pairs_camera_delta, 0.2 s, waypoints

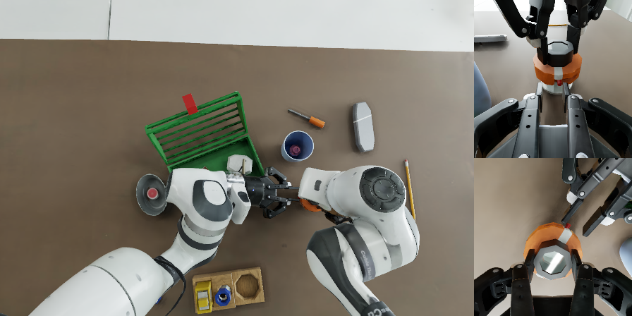R 208 104 803, -3 17 99, -47 -87 13, 46. L 154 98 834, 90 11 42, -5 99 -15, 27. Camera 875, 2 -15 -99

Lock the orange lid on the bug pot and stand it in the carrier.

R: grip=-41 | L: grip=-27
